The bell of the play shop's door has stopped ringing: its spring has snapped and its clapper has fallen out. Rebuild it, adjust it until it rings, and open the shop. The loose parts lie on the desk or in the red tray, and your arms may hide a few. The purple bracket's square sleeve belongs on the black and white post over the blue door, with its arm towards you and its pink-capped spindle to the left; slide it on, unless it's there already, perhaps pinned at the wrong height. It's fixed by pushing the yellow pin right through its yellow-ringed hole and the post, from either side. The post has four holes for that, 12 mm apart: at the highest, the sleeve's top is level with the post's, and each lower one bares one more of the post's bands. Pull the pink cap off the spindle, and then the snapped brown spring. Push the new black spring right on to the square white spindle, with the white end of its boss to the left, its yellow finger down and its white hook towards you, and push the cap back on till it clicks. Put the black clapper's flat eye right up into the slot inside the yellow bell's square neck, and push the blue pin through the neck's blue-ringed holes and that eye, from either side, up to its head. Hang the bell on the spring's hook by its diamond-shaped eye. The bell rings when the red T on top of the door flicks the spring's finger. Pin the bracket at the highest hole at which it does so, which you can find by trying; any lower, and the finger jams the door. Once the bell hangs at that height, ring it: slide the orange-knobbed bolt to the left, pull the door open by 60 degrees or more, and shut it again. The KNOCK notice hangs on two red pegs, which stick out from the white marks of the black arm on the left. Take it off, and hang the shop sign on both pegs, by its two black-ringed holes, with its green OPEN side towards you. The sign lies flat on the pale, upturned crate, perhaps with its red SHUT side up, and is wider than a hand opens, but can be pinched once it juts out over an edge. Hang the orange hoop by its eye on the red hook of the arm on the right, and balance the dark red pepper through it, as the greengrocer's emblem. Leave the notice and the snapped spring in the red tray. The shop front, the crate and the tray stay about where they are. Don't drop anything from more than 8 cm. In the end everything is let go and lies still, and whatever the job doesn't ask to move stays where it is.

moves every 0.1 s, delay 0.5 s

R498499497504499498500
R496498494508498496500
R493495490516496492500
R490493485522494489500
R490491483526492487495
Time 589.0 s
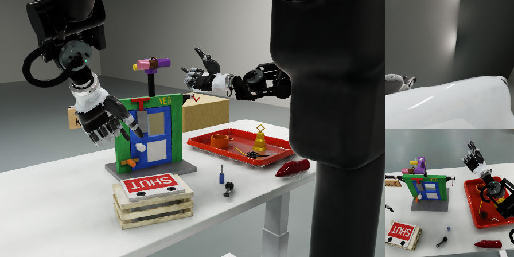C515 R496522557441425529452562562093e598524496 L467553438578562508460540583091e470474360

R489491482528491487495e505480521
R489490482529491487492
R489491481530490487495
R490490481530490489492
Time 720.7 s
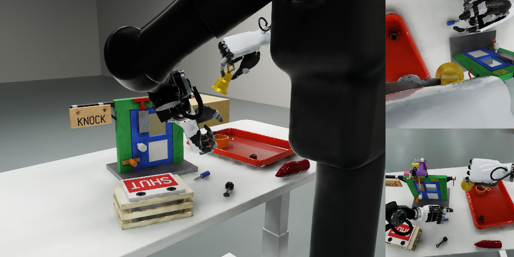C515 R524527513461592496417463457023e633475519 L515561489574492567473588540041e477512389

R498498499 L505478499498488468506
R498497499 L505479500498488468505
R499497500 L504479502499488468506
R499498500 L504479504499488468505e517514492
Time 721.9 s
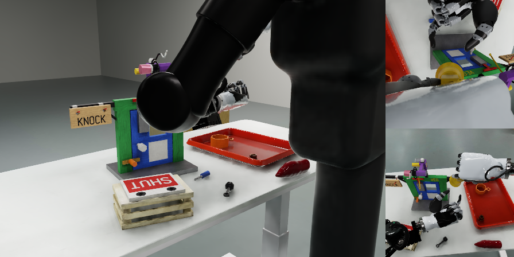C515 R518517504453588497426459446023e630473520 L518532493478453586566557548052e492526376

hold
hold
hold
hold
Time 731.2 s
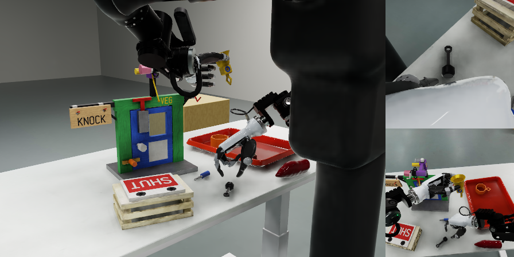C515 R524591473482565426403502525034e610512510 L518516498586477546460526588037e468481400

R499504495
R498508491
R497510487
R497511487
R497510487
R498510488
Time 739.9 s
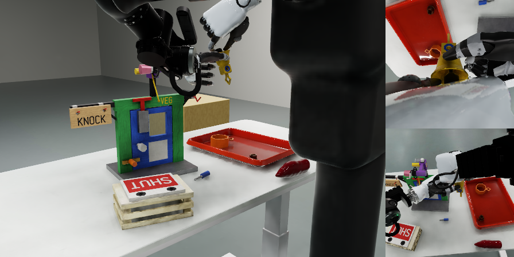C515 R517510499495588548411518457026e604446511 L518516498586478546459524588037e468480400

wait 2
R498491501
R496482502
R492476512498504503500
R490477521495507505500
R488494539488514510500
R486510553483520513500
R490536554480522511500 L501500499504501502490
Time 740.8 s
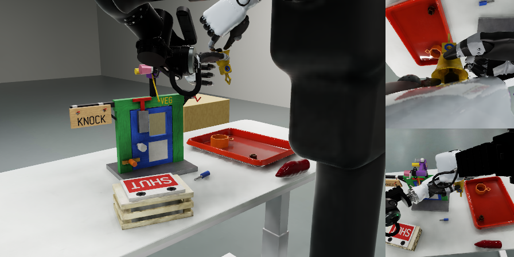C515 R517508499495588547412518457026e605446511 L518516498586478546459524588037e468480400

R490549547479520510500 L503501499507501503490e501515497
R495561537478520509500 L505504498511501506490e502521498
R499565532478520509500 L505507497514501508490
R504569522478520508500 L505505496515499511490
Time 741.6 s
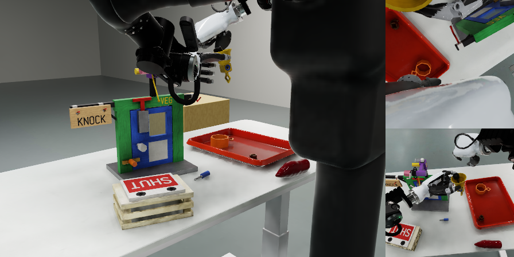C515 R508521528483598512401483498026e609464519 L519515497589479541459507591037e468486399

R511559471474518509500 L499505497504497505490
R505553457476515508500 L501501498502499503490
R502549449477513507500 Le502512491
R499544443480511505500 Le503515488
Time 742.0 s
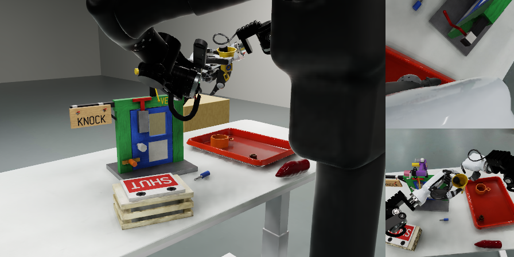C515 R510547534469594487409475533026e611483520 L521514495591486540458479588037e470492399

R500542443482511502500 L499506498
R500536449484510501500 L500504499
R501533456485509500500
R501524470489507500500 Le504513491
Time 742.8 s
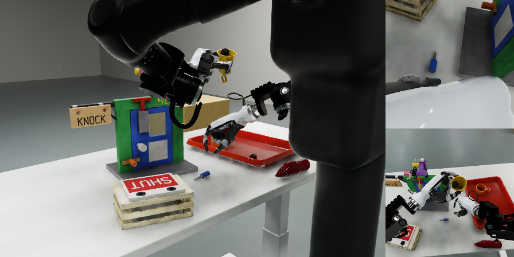C515 R514585501442569456436495576026e612515508 L521515494590490543456472585037e471499394

hold
hold
hold
hold
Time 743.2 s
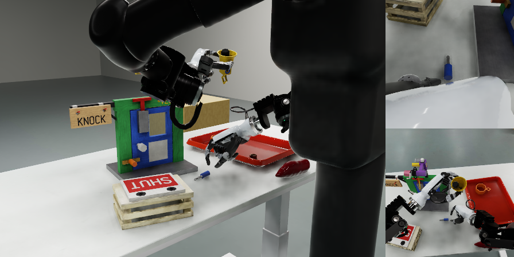C515 R514591494439564453440502580026e611521503 L521516494590490543456472585037e472502392

hold
hold
R496503498
R492507495500499500500
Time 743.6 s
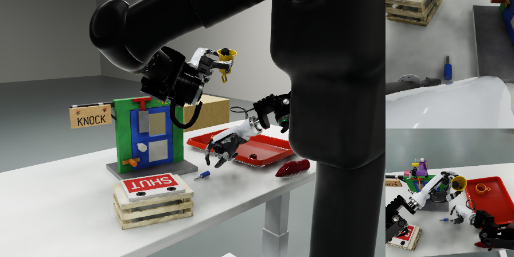C515 R514591494439564453440502580026e611521503 L521515494590490543456471585037e472502392

R490509491
R490511491
R491510491
R491509492
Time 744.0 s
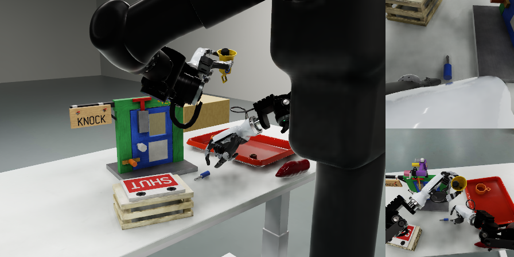C515 R514592494439564453440502580027e611521503 L521515494590490543456471585037e472502392

R495505495500499500470
R499502497500499500470
R501501499500499499491
R501501500500500499491
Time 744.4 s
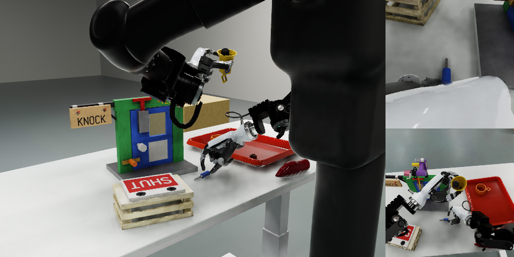C515 R510595491439564453440502580027e607523500 L521515494590490543456471585037e472502392

R501501500500500499491
hold
hold
hold
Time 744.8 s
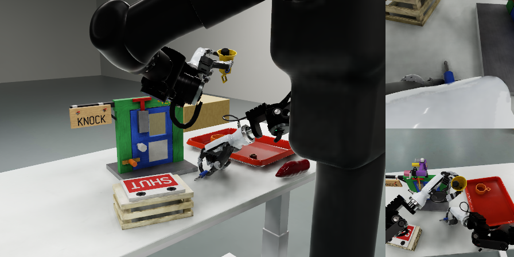C515 R508597490439563452439502580013e605525498 L521515494590490543456471585037e472502392

hold
R500491499
R500481499
R498473500493502503491
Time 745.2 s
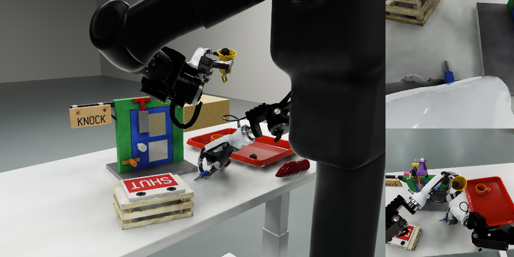C515 R508597490440564452439502579013e605524498 L521515494590490543456471585037e472502392

R498471500487505505491
R501471500479508506491
R503473497472509507491
R505474498469509507491
R507474497469509508491
R509473497470509508491
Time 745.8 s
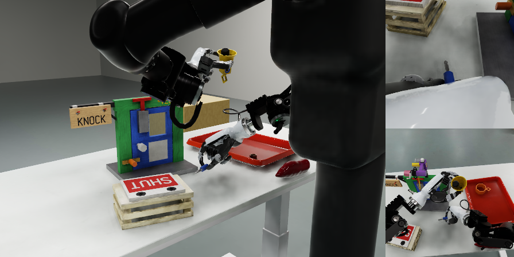C515 R509590488438560449441508580013e607523501 L521515494590490543456471585037e472502392

R512475497470509508491
R513474498470509509491
R514475497470509510491
R514475497470509510491
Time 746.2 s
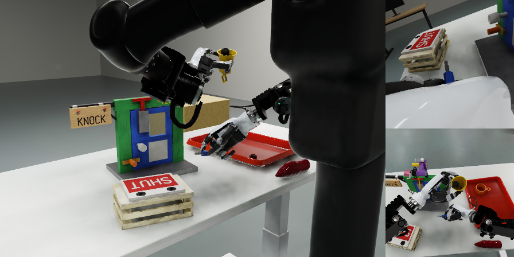C515 R510579486427530438449537578013e616523501 L521515494590490543456471585037e472502392

R515475497470509510491
R516475498470509510491
R516475498470509510491
R515475499470509510491
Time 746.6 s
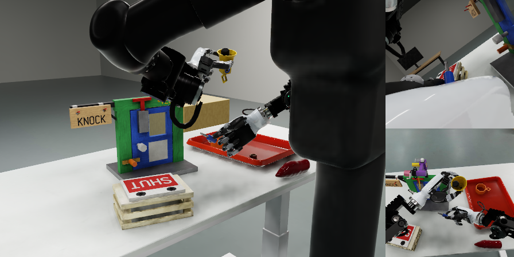C515 R514569483419492442451563561013e627525498 L521515494590490543456471585037e472502392

R515475499470510511491
R514475499470510511491
R514475498470509511491
R512474499470509511491
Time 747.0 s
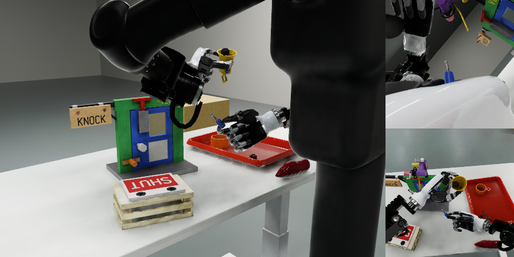C515 R520558480417458464446577534013e636528491 L521515494590490543456471585037e472502392

R511474499470509511491
R510474498471508511491
R509474498471507511491
R504477503476505509491
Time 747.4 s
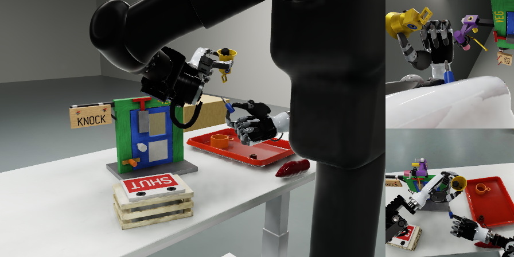C515 R525547478423437498437577507013e642530482 L521515494590490543456471585037e472502392

R500480507482504507491
R496487512491502503491
R493492516
R495495512
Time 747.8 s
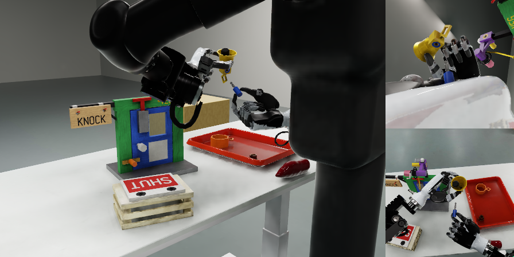C515 R529536477435433536425564483013e646532473 L521515494590490543456471585037e472502392

R499497504e499501498
Re500501495
hold
hold
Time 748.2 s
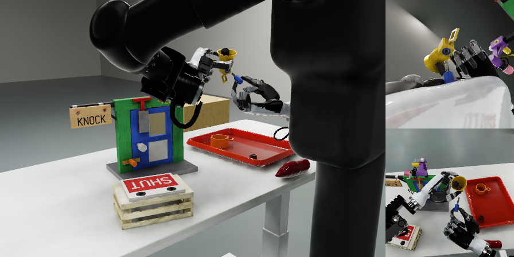C515 R529529480442438553419553473013e646533469 L521515494590490543456471585037e472502392

hold
R499500502500499499491
R499500503499497499491
R499499503500495498491
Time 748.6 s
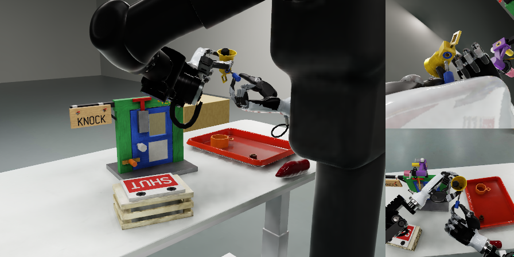C515 R528528482442438552419553474013e645533469 L521515494590490543456471585037e472502392

R499499504500495498491
R499498504
R498499503
R498499503
R498499504
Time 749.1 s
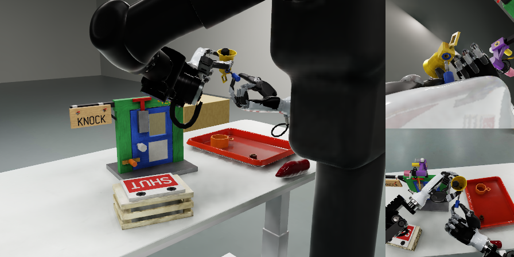C515 R528528483440439552421554471013e645532471 L521515494590490543456471585037e472502392

R498500504
R498500504
R499500503
R499500503
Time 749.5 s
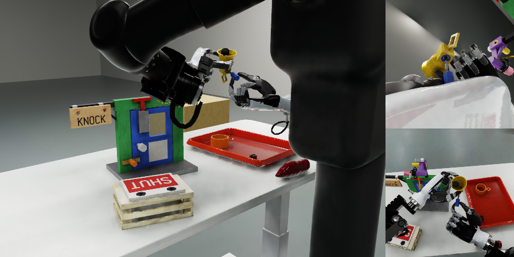C515 R528528484438439550422554468013e646532473 L521515494590490543456471585037e472502392

R498499505
R497498506
R498498507
R499498508
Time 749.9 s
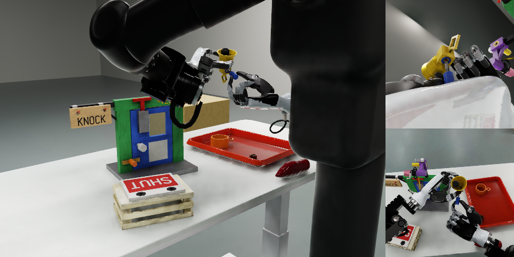C515 R527527485438439550422554468013e645532474 L521515494590490543456471585037e472502392

R498500507
R497500507
R498499506
R498499505
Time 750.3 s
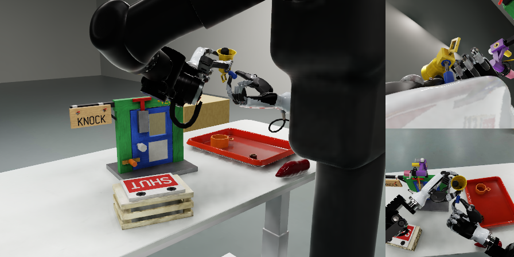C515 R526527487438440550422554468013e645532475 L521515495590490543456471585037e472502392

R499499506
R500500500
R500500500
hold
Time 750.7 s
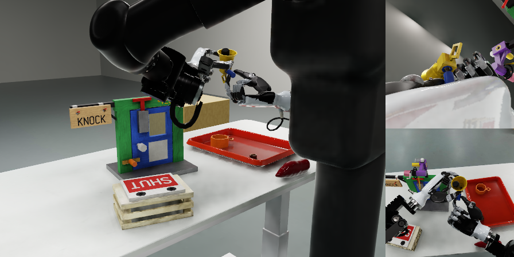C515 R526526489437440549422554468013e644532476 L521515494590490543456471585037e472502392

hold
hold
R499499502
R499499503
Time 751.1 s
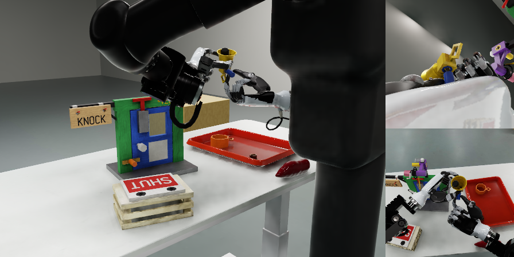C515 R525526489437439549423555468013e644532477 L521515495590490543456471585037e472502392

R498498504
R498498505
R500500500
R500500500
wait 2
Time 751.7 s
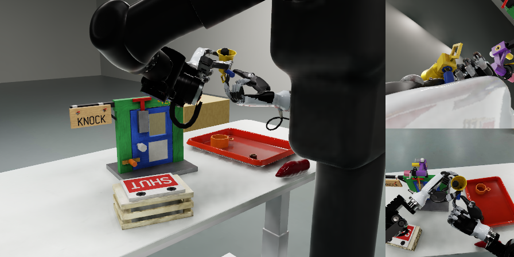C515 R525526489437440549423555468013e644532477 L521515495590490543456471585037e472502392

hold
R500500501501499500491
R500501500502499501491
R500500500502501501491
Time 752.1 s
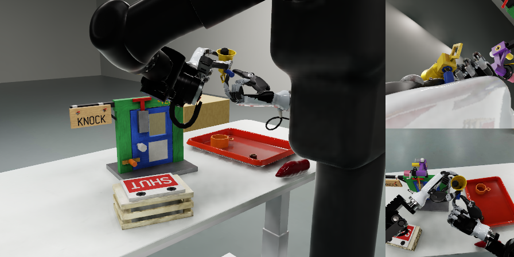C515 R525526489437440549423555468013e643532477 L521515495590490543456471585037e472502392

R499500500500502500491
R500499499498502500491
R501499499498500500491
R501499499498499499491
R501499499499498499491
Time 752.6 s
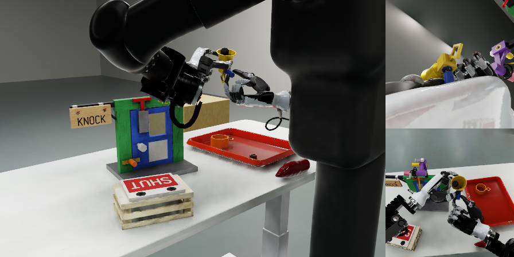C515 R525526489437439548422555469013e643532477 L521515494590490543456471585037e472502392

R502499499500497499491
R501499500500497499491
R500499500501497499491
R500499500502497500491
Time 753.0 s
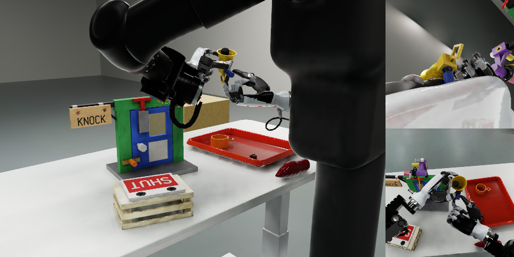C515 R525526489438440551422554469013e643532476 L521515494590490543456471585037e472502392

R501499500502498501491
R501499500503499501491
R500500500503500501491
R499500501503500502491
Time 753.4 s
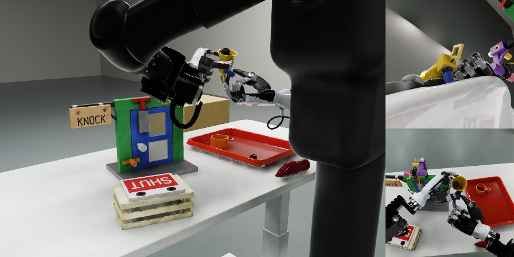C515 R525526489436442550424555466013e644531477 L521515494590490543456471585037e472502392

R497499502502501502491
R497498502
R498497501499501500491
R499498500498501500491
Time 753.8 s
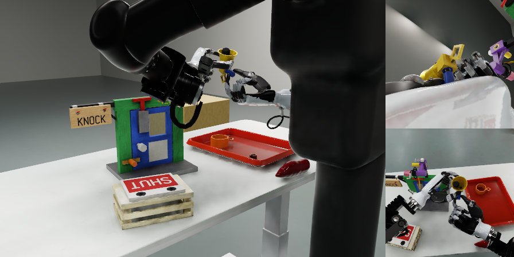C515 R525526489435440547424556466013e644531478 L521515494590490543456471585037e472502392

hold
R499498500
R499498501
R499498501
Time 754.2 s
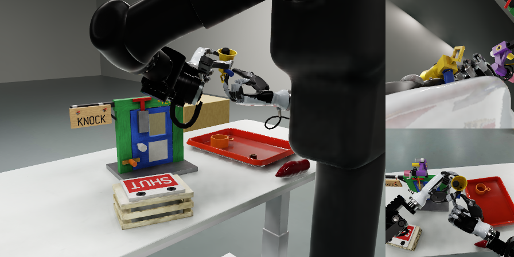C515 R525526490437439547423555469013e643531478 L521515494590490543456471585037e472503392

R500500500
hold
hold
hold
